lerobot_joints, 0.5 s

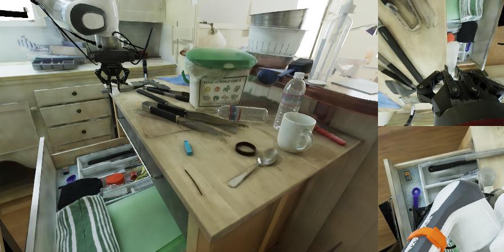R joints -11 10 21 -125 3 138 -60, 554 121 56, 4 11 -99, -93 37 1, 26. Camera 197 -636 312, 66 59 -48, 68 -73 4
{"j1.pos": -10.5, "j2.pos": 9.6, "j3.pos": 21.4, "j4.pos": -125.4, "j5.pos": 3.4, "j6.pos": 138.0, "j7.pos": -60.3, "grip.pos": 29}

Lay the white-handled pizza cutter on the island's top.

{"j1.pos": -10.6, "j2.pos": 19.2, "j3.pos": 19.7, "j4.pos": -115.3, "j5.pos": -1.4, "j6.pos": 136.5, "j7.pos": -65.3, "grip.pos": 0}
